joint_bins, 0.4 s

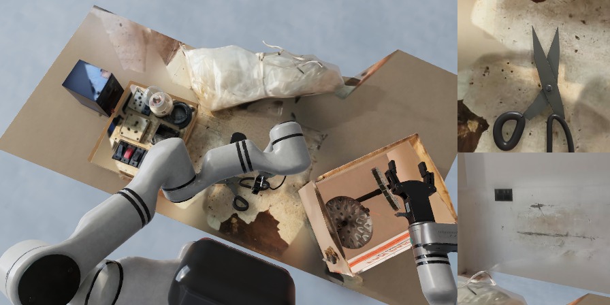R joints -9 121 -56 -104 -102 -61 119, 427 -311 244, 92 29 -26, 30 -95 -1, 64. L joints -82 -126 98 49 145 103 -331, 321 0 102, 0 9 -100, 100 10 1, 64. Camera 124 11 973, 26 10 -96, 35 -94 0

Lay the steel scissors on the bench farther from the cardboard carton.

128 128 128 128 128 128 128 255 127 132 138 128 116 125 123 255
